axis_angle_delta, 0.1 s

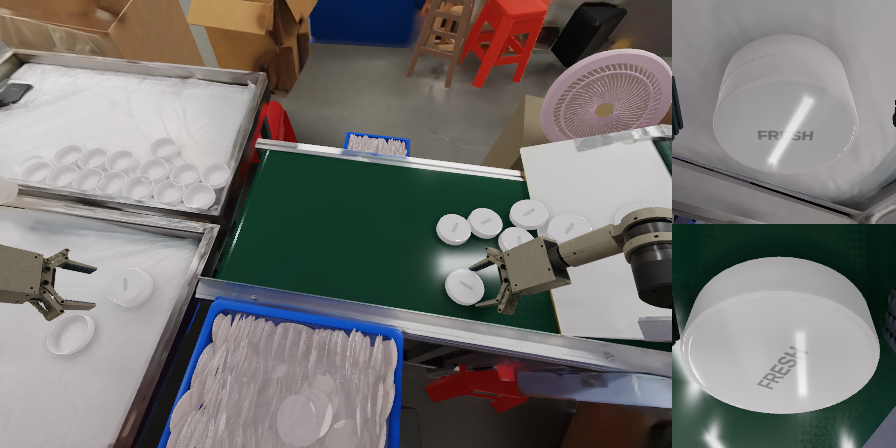R 501 -309 5, 2 37 -93, -100 6 0, 73. L 486 508 45, 11 -33 -94, 93 37 -1, 74. Base. Head 0 60. Camera 302 -1 637, 50 0 -87, 0 -100 0

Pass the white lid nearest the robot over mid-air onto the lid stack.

right position: -0.1 -0.1 0.5; rotation: -0.73 0.10 -0.68 0.1; gripper: 5.6
left position: 0.0 0.0 0.0; gripper: 7.5
base: 0.0 0.0 0.0
head: 0.0 -0.1
